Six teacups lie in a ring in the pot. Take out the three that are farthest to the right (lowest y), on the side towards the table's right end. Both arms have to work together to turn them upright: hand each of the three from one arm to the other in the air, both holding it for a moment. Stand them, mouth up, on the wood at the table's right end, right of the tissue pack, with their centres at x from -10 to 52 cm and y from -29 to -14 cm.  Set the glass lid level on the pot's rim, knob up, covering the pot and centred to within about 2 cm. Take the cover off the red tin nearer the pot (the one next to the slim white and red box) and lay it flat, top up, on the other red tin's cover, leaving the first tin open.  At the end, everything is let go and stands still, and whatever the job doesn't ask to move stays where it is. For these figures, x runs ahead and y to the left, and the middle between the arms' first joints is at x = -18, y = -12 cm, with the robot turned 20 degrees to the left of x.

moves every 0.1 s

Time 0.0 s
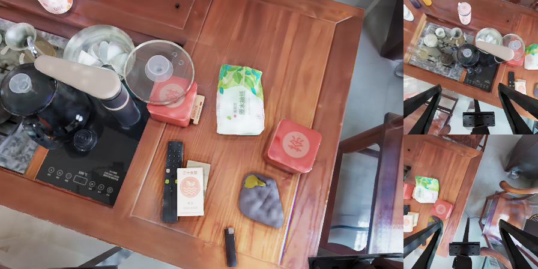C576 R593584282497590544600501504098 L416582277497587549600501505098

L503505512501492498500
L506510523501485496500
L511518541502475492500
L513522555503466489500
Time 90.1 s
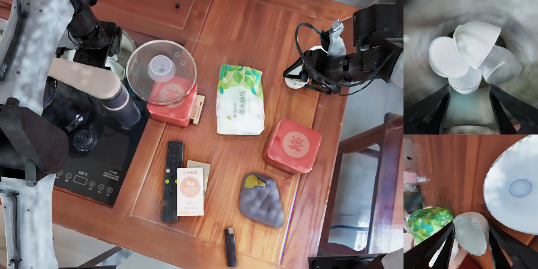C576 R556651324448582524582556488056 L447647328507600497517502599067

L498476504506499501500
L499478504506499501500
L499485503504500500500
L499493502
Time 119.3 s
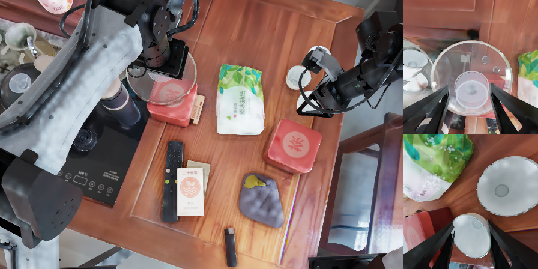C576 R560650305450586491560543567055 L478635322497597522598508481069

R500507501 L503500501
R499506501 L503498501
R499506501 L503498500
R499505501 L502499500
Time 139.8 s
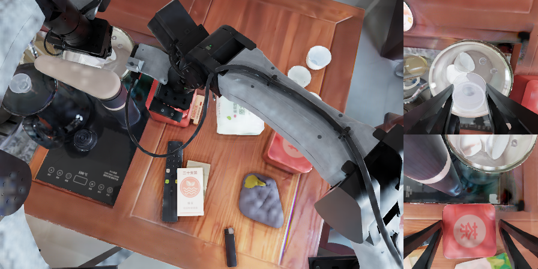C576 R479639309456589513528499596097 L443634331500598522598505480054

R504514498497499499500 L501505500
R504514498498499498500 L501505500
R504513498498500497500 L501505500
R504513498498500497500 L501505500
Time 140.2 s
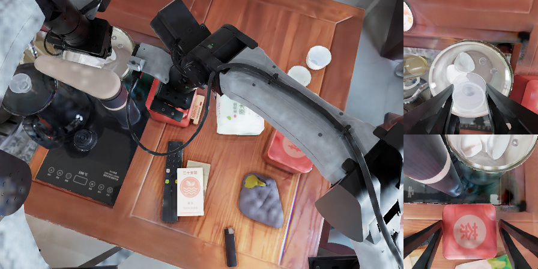C576 R479640309454588512527501596097 L443634331500598522598505480054

R504513499499500497500 L501505500
R504513498499500497500 L501505500
R504513498499500497500 L501505500
R504513499499500497500 L501505500
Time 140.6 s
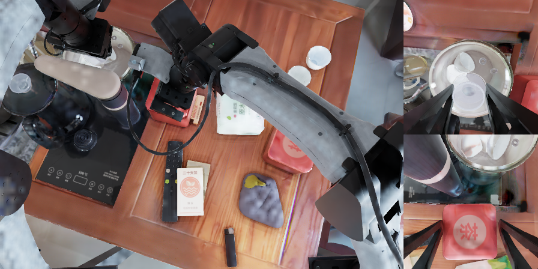C576 R479640309454588511527502596097 L443634331500598522598505480054

R504512499499500496500 L501505500
R505512499499500496500 L501505500
R503504499501500495500 L501505500
R502496499502500494500 L501505500
R502495496504500492500 L501505500
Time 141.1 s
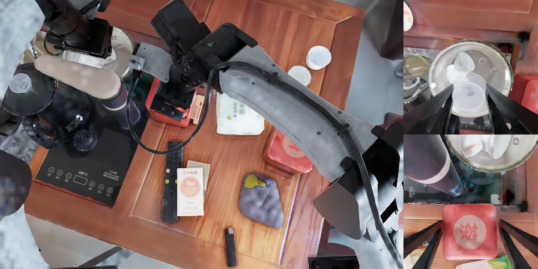C576 R479640309455589511527502596097 L443634331500598522598505480054

R502494494507500491500 L501505500
R502494493510500491500 L501505500
R502496492511500490500 L501505500
R503500492509500491500 L501505500
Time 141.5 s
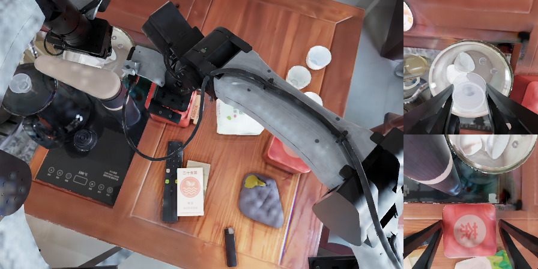C576 R479639308460590517528494596097 L443634331500598522598505480054

R504504493507500493500 L501505500
R504507495504500494500 L501505500
R504509496503500495500 L501505500
R504509496502500494500 L501505500
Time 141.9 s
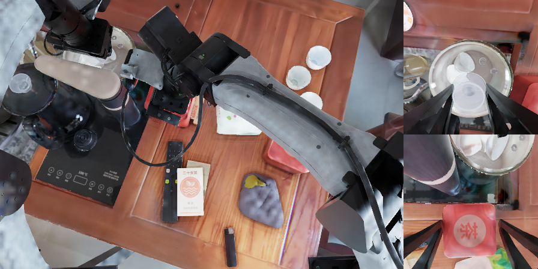C576 R479639308461590521528490596097 L443634331500598522598505480054

R505509497502500494500 L501505500
R506510498501500494500 L501505500
R506510499501500494500 L501505500
R507510501501500494500 L501505500
R507510503501500494500 L501505500
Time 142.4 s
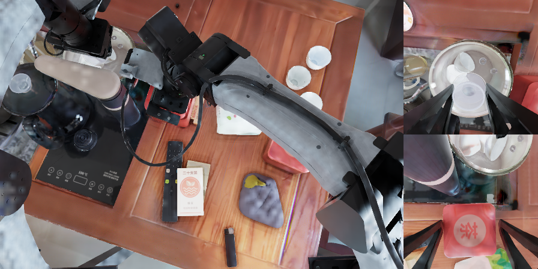C576 R479638308461590521528490595097 L443634331500598522598505480054

R507510503501500494500 L501505500
R507510503501500495500 L501505500
R507510502501499495500 L501505500
R506509502501499495500 L501505500
R506510501501499495500 L501505500
R506509501501499495500 L501505500
R506510501501499495500 L501505500
R506509501501499495500 L501505500
R505503500501499495500 L501505500
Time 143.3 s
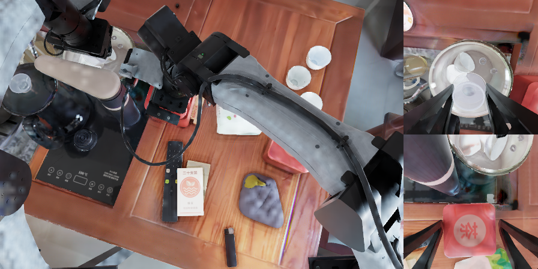C576 R479638308461590521528490596097 L443634331500598522598505480054

R504497499501499495500 L501505500
R504493499501499495500 L501505500
R505489500502499495500 L501505500
R505488498502499496500 L501505500
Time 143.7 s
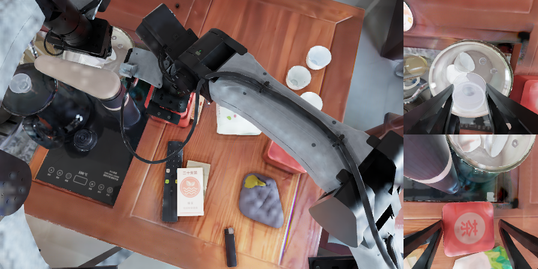C576 R480639308465592519528490596097 L443634331500598522598505480054

R503487496503499498500 L501505500
R498484497504499501500 L501505500
R495484496505499502500 L501505500
R494485497505499503500 L501505500
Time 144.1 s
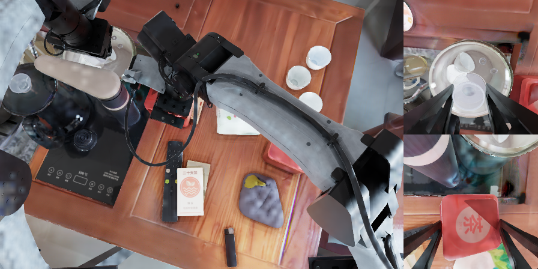C576 R482643307469593518528490596097 L443634331500598522598505480054

R492485499506499504500 L501505500
R494487498505499504500 L501505500
R495490498504499504500 L501505500
R495490497503499503500 L501505500
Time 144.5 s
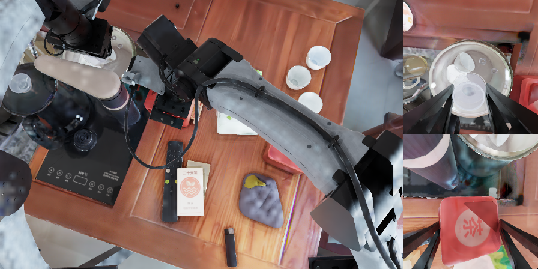C576 R481643307468592521528488595098 L443634331500598522598505480054

R496491497502499503500 L501505500
R496492497502499502500 L501505500
R497492499 L501505500
R499492501 L501505500
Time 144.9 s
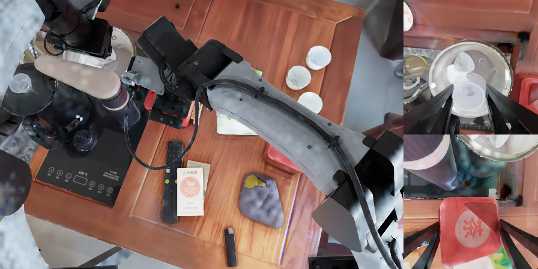C576 R481643307467592522528487595098 L443634331500598522598505480054

R499492503 L501505500
R500492506 L501505500
R499492505 L501505500
R498492504 L501505500
R499492503 L501505500
R499492503 L501505500
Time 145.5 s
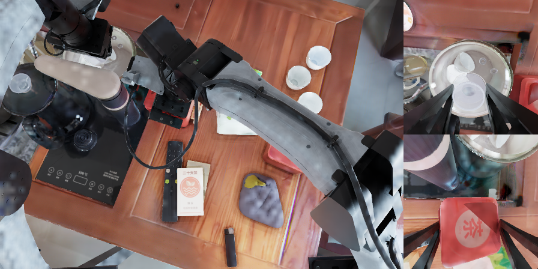C576 R480643308467592522527487595098 L443634331500598522598505480054

R499492503 L501505500
R499492503 L501505500
R499492503 L501505500
R498492503 L501505500
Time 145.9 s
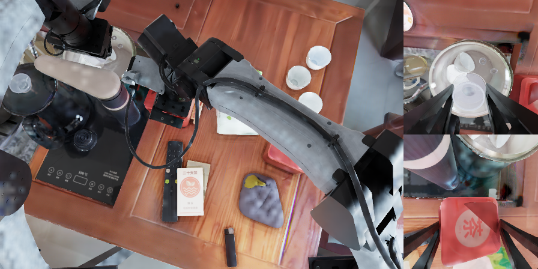C576 R481643308467592521527488596098 L443634331500598522598505480054

R498493503 L501505500
R497493502 L501505500
R498495502 L501505500
R498495502 L501505500
R498495502 L501505500
R498495502 L501505500
R498495502 L501505500
R498496502 L501505500
R498496502 L501505500
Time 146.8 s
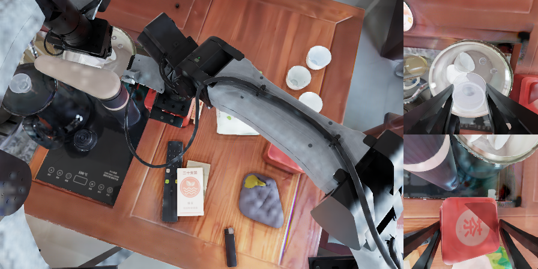C576 R481642308467592521527488596098 L443634331500598522598505480054

R498496501 L501505500
R499497501 L501505500
R499497501 L501505500
R500498500 L501505500
